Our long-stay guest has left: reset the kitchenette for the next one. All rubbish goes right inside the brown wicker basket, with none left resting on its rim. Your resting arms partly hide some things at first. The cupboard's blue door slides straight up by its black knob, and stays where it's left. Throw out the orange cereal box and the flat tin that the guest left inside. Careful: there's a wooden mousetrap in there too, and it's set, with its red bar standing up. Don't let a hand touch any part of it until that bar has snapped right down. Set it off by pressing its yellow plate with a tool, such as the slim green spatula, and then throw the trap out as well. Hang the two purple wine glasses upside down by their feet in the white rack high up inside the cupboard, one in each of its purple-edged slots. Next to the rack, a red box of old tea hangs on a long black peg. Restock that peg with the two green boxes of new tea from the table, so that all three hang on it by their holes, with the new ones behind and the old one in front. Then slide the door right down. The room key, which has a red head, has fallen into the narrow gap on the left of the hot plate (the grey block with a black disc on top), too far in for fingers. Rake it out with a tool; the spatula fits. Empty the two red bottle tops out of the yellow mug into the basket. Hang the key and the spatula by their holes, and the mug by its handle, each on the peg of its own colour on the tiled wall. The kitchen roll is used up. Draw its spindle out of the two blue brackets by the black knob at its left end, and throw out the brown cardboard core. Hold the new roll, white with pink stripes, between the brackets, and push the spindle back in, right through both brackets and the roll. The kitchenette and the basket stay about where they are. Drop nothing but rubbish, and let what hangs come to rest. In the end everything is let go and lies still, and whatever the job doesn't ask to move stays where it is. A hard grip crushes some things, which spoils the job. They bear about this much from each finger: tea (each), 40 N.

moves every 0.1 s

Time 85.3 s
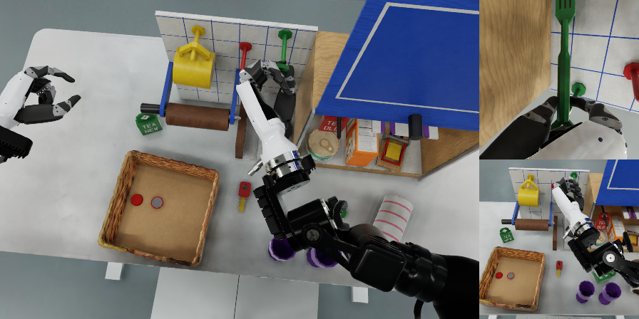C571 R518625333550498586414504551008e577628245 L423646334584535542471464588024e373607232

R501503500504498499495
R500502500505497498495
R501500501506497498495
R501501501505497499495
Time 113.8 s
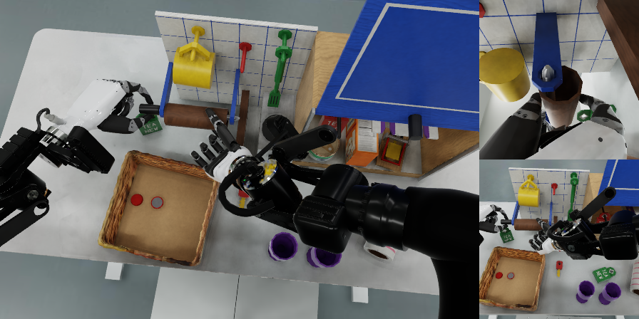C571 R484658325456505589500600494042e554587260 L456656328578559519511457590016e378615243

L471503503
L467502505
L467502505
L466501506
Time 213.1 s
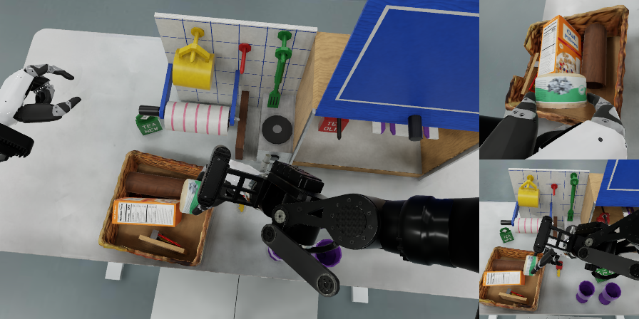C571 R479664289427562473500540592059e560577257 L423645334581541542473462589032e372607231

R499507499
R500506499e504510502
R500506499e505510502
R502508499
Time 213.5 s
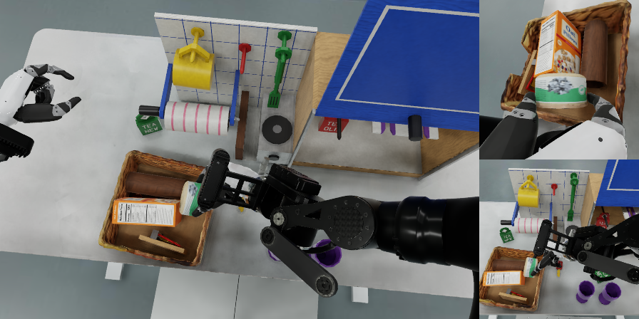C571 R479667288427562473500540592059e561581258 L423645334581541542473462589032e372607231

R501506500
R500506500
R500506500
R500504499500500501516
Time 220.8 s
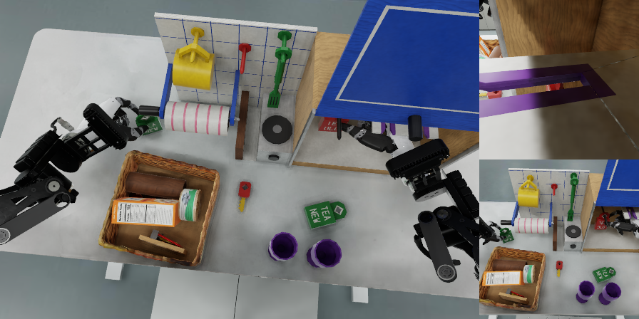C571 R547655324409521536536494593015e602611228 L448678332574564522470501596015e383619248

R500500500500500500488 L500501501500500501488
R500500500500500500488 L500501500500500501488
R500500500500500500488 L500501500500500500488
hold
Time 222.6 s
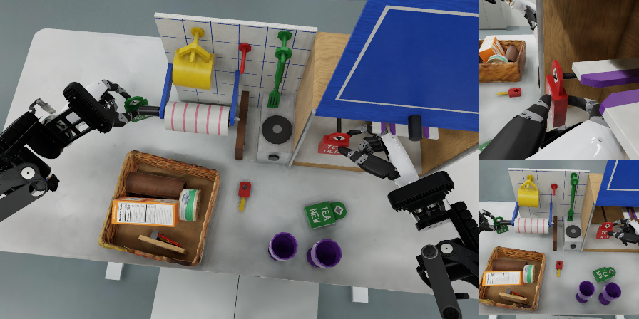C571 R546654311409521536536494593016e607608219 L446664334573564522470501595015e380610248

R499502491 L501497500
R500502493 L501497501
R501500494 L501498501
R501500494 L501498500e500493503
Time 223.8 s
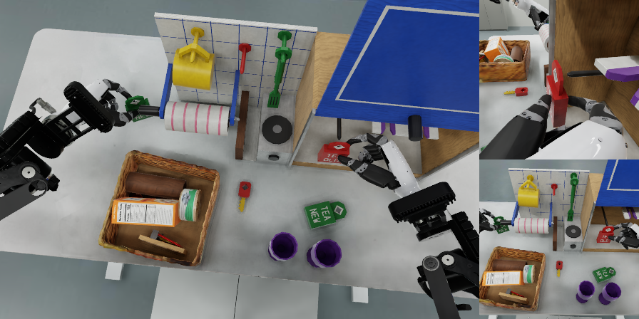C571 R545654307409521536536494593016e608608217 L447663334574564522471501596015e380608249

hold
R505504492500500499490
R511508484500501497490
R519513479499502496490
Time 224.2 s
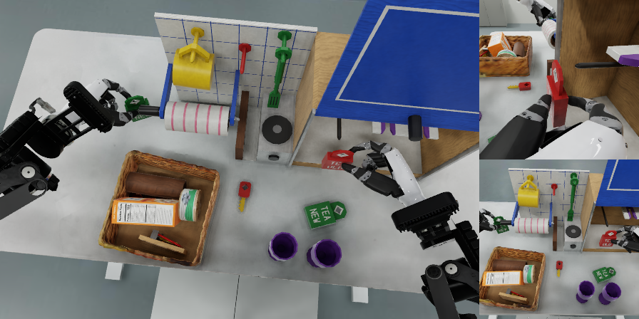C571 R548656303410523537536493593015e609607214 L447663334574564522470501596015e380608249

R523513476499502497490
R518510483499502498490
R521509485499501498490
R526508482500501498490e504498478
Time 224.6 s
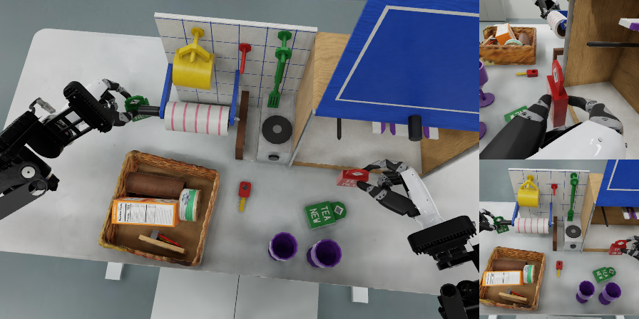C571 R554659296411525537537492593015e610605209 L447663334574564522470501596015e380608249

R532512480499502497490e503498476
R520515484497502499490
R522510491
R529506492501501499490
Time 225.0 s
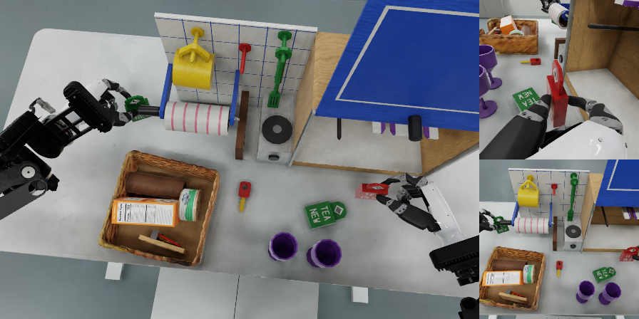C571 R566662290412527539538491592015e611604202 L447663334574564522470501596015e380608249

R537509491500503498490
R536511496e500506489
R536512501500501498490e499511492
R529518496498502498490
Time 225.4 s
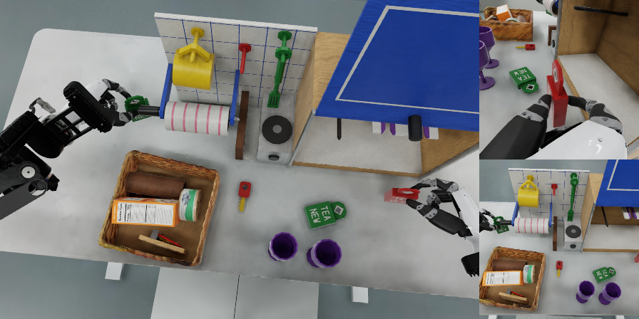C571 R580666289414529541540489591015e611606199 L447663334574564522470501596015e380608249

R522514502498501498490
R519511507
R514507508499501499490
R509512504498501499490
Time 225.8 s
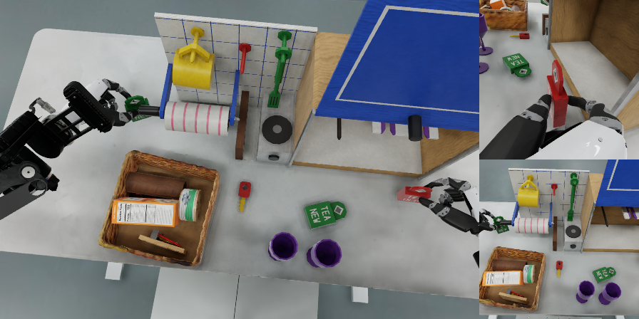C571 R588670291415532541540490591015e610610200 L447663334574564522470501596015e380608249

R507511504498500499490
R506508506499500499490e497512498
R503504504e498510495
R501512497
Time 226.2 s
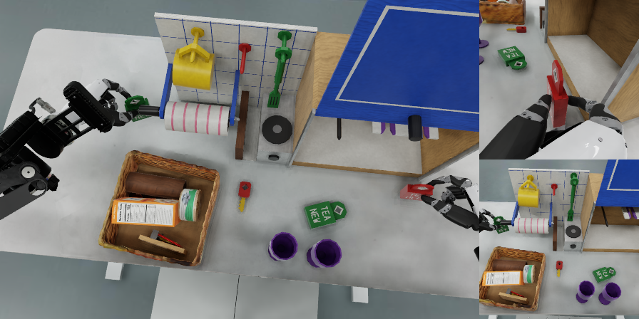C571 R590673292415534541540490591015e609613200 L447663334574564522470501596015e380608249

R500509499
R500506501499500500490
R499506501
R499506501e497511495
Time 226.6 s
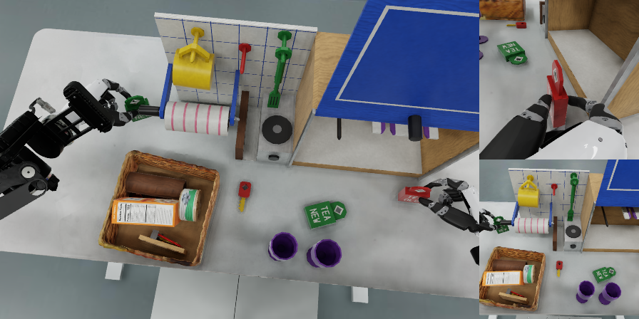C571 R590674293415534541540490591015e609615200 L447663334574564522470501596015e380608249

R499506501e496513494
R500511495
R499505498
hold
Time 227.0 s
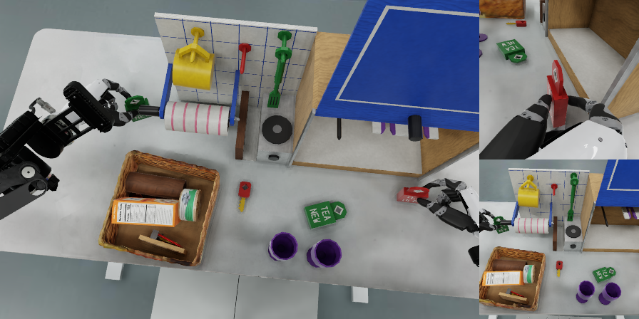C571 R590676292415535541540491591015e608618199 L447663334574564522470501596015e380608249

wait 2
R500500501500500500520 L490498500501499501490
R500500501500500500520 L480496500
R500500500500500500512 L474493495500501502490
L471490491499503503490
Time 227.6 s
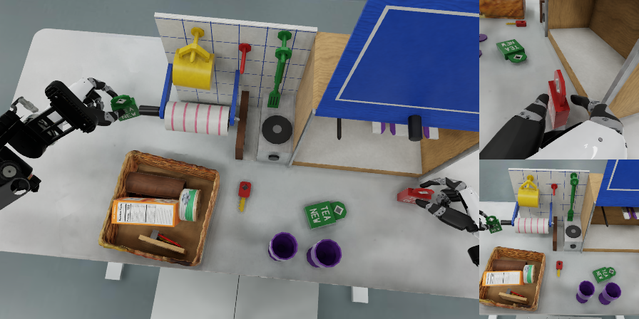C571 R590677292415534541540491591026e608618198 L439661333573565522472499596015e377604244

R500488499e501496490 L479482478498508501490
R500477498e504488486 L488477466497513500490
R500483494499500499500 L500480467499513499490
R501485497500501498500 L510485472501511498490
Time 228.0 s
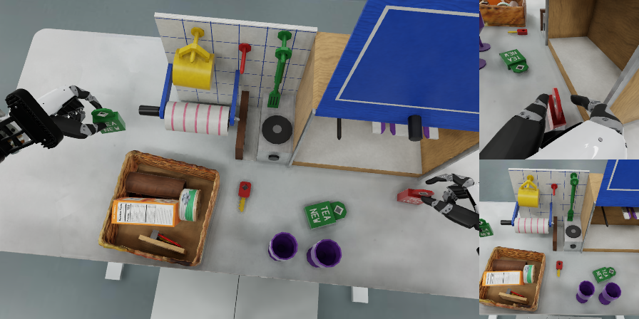C571 R589670292415534541540491591026e609615195 L436653322575565509486502599015e373595236

R502488499 L513492478500508498490
R500489497502500497500 L517494480501506498490
R498487497503500496500 L524493479502507497490
R497488497502500497500 L523495481502507497490
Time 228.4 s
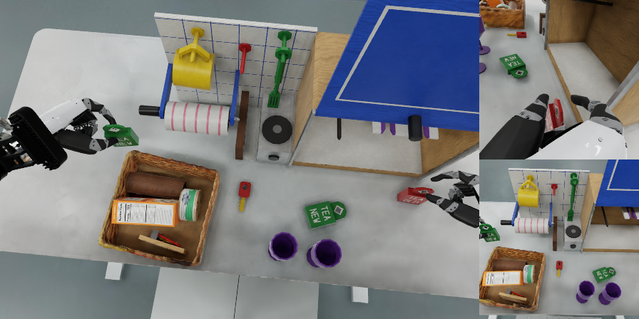C571 R588663292417536542540486591026e610610193 L444649313579561502499499600015e373592233

R496489496503500497500e500496489 L524497484503506497490
R494488495504500496500e499497488 L529498483504506497490
R492496490502500497500 L531498482504506497490
R489491491504500497500 L532498483504505497490
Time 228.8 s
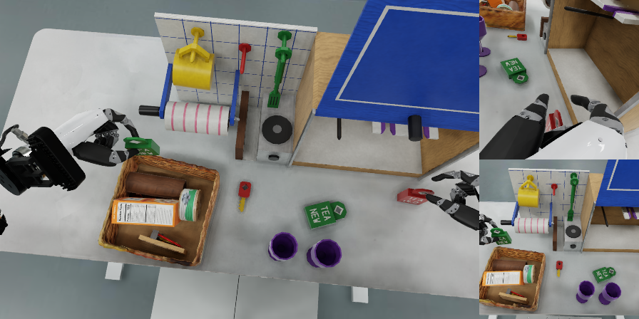C571 R586658291419538545539478589026e610608189 L455647307582558500505492600015e373594234

R485487491506499497500 L534499485505505496490
R483487490506499497500 L537499484505505496490
R490493493504499498500 L524501489502503497490
R485493493504499497500 L525500490503503497490
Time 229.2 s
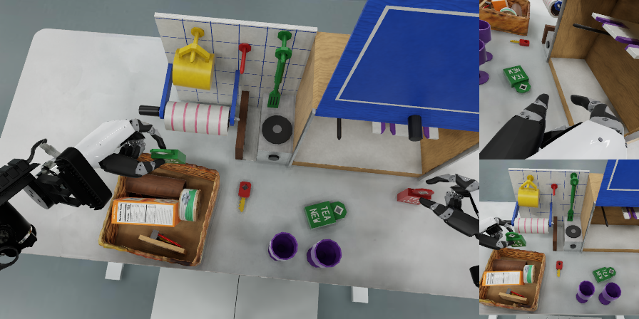C571 R580653288420537547537469588026e610605187 L467646303584554500509485598015e374599238

R477489492507499497500 L531500491506503497490
R471487490508498497500e497507488 L539499486506505495490
R482494494505499498500e496510488 L525500490503503497490
R480502493502500501505 L525500492502503497490
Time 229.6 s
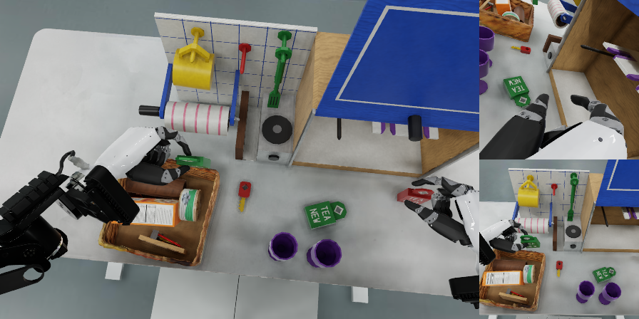C571 R570649286421536549534459585027e609607184 L478646299586550501512477597015e377606244

R472496497505500499505 L532499493505503496490
R465491497507499499500 L539498491506503495490
R478492499505499500500e494519492 L526499493503502497490
R478493503505500501500e491526492 L526498494503503497490
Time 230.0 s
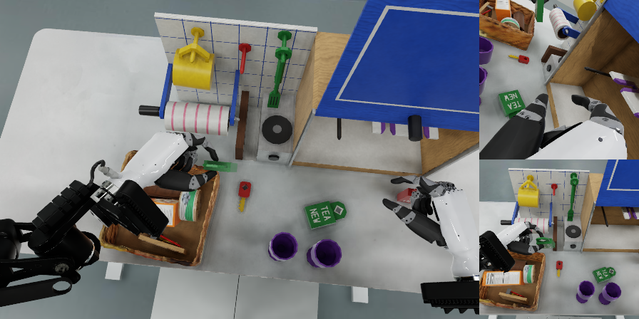C571 R560646286421534551531451581028e607613183 L489645297589546502514470594015e383615250

R470503501503501501500 L532497496506503496490
R465495504505500501500 L538497493506503495490e524536511
R478492505504500501500 L525499494503502497490e516529503
R480494507503500501500e486528496 L525500495502502496490
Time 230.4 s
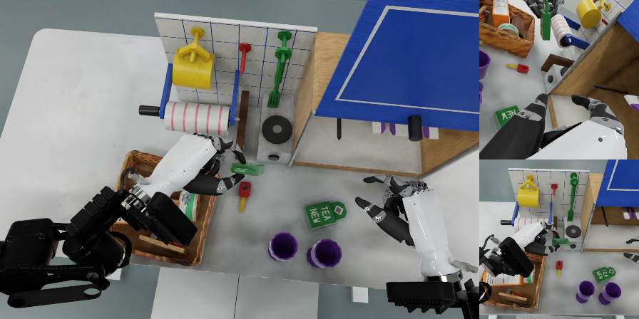C571 R549645287422533553531447579028e604622183 L501644296591542503515462591015e391625253

R475498508503500499500e480536496 L531498498504503496490
R472501506502501502500 L535498495504504496490
R481498506 L525497497503502497490e520525499
R487496505 L520498497502502497490e517525494
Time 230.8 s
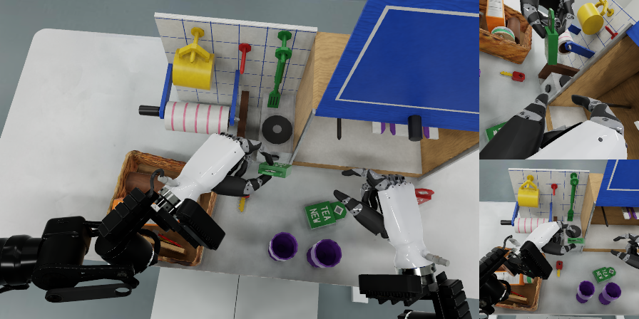C571 R540646290422532554532445577028e598633183 L512643295593538501517456588015e399633256

R490499504e485518496 L518499499501501497490
R491499504501500500500e483519494 L517499498502502498490
R492503501 L514498498502502498490
R495501501 L512498499e511514494
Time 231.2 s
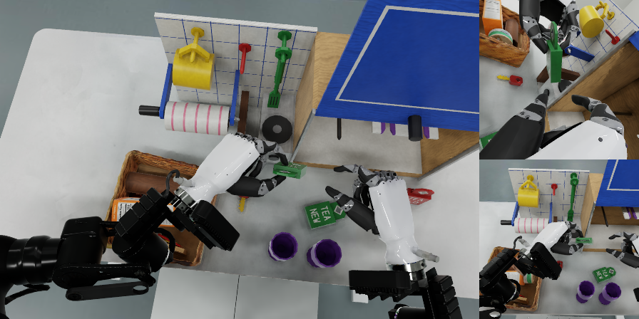C571 R537645291422531555532444577028e594638183 L518643294594535500517453587015e404637256

R496501501 L510499499501501499490e510515492
R496499502e491509497 L507500499
R496499502501500500500e490510497 L506500499501500498490
R495501500 L507499499
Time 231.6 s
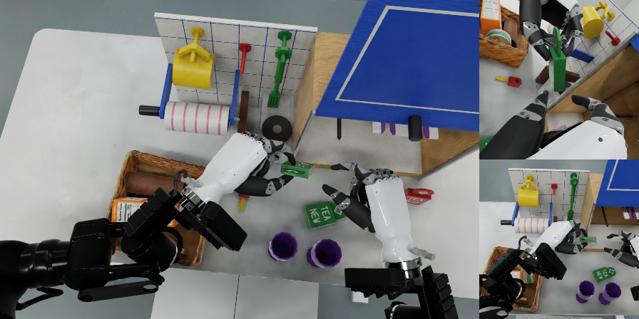C571 R536645292422531555532444576028e591640182 L521643294594533500517452586015e407641254

R496502500 L507500498
R497501500 L506499499500501499490
L504499500e504507495
Le502506494
